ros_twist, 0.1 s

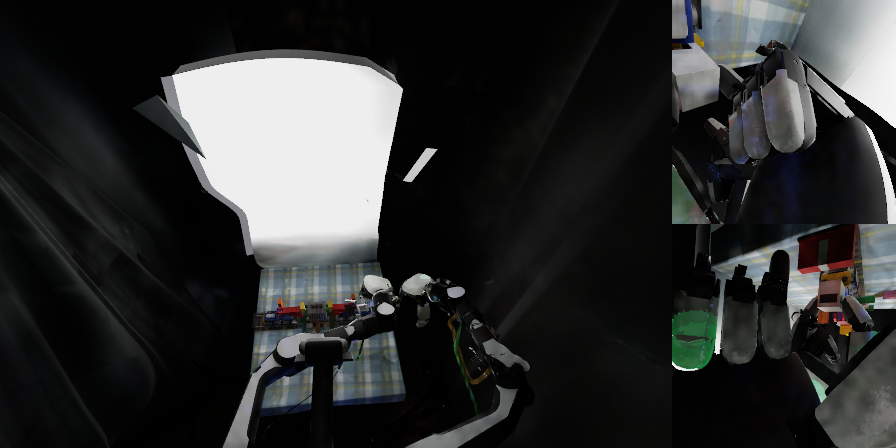R 480 -293 65, -37 57 -73, -91 -37 18, 90, tips 47 137 67, 57 19 76, 27 85 -6, 44 78 -15, 57 75 -29. L 498 -167 73, -1 -35 -94, 100 1 -1, 28, tips 38 -99 72, 42 -48 78, 19 -77 4, 34 -75 -9, 48 -74 -22. Camera -47 -45 1183, 64 0 -77, -3 -100 -3

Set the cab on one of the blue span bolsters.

right_twist: {linear: {x: 0.000, y: 0.000, z: 0.000}, angular: {x: 0.00, y: 0.00, z: 0.00}}
right_gripper: {position: 0.095}
right_thumb: {thumb_x: 0.000, thumb_y: 0.000, thumb_z: 0.000}
right_index: {index_x: 0.000, index_y: 0.000, index_z: 0.000}
right_middle: {middle_x: 0.000, middle_y: 0.000, middle_z: 0.000}
right_ring: {ring_x: 0.000, ring_y: 0.000, ring_z: 0.000}
right_little: {little_x: 0.000, little_y: 0.000, little_z: 0.000}
left_twist: {linear: {x: -0.008, y: 0.021, z: -0.008}, angular: {x: 0.00, y: 0.00, z: 0.00}}
left_gripper: {position: 0.014}
left_thumb: {thumb_x: 0.000, thumb_y: 0.000, thumb_z: 0.000}
left_index: {index_x: 0.000, index_y: 0.000, index_z: 0.000}
left_middle: {middle_x: 0.000, middle_y: 0.000, middle_z: 0.000}
left_ring: {ring_x: 0.000, ring_y: 0.000, ring_z: 0.000}
left_little: {little_x: 0.000, little_y: 0.000, little_z: 0.000}
